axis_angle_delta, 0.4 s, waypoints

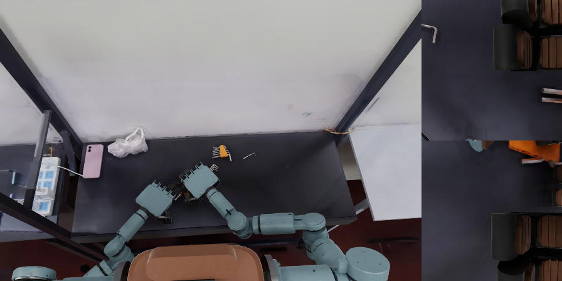R 388 10 27, -14 -16 -98, -97 -18 17, 77, tips -75 -64 115, -95 -154 118, -71 -164 115, -14 -82 62, 6 -92 54. L 324 109 22, -17 3 -98, 95 -26 -18, 118, tips -80 58 118, -106 189 104, -82 202 99, -12 82 61, 8 92 53. Camera -28 -20 1284, 45 -3 -89, -5 -100 1

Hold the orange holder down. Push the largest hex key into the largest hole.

right position: -0.4 -0.1 0.0; rotation: 0.41 0.75 0.51 1.1; gripper: 7.7; thumb: 0.1 0.0 0.0; index: -0.1 -0.2 0.0; ring: 0.0 0.0 0.0; little: 0.0 0.0 0.0
left position: 0.0 0.0 0.0; gripper: 11.7; thumb: 0.0 0.0 0.0; index: 0.0 0.0 0.0; middle: 0.0 0.0 0.0; ring: 0.0 0.0 0.0; little: 0.0 0.0 0.0
